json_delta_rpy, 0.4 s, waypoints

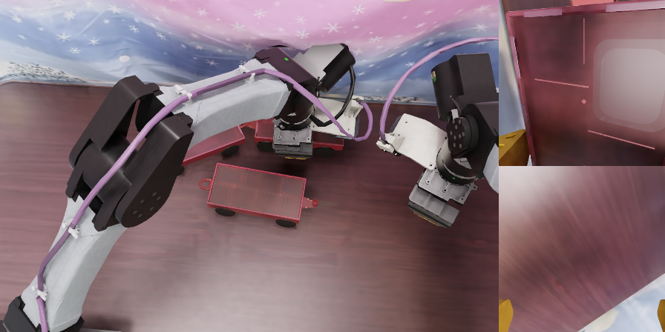R 270 -265 143, 27 -18 -95, 84 -44 32, 93. L 400 -56 34, 32 -12 -94, -94 1 -33, 68. Camera -79 -12 827, 44 4 -90, 9 -100 0

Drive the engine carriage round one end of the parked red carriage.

{"right": {"position": {"x": 0.0, "y": 0.1, "z": 0.3}, "rotation": {"roll": 0.0, "pitch": -0.1, "yaw": 0.0}}, "left": {"position": {"x": 0.1, "y": -0.3, "z": 5.4}, "rotation": {"roll": -0.4, "pitch": -0.2, "yaw": -0.1}, "grip": 0.88}}
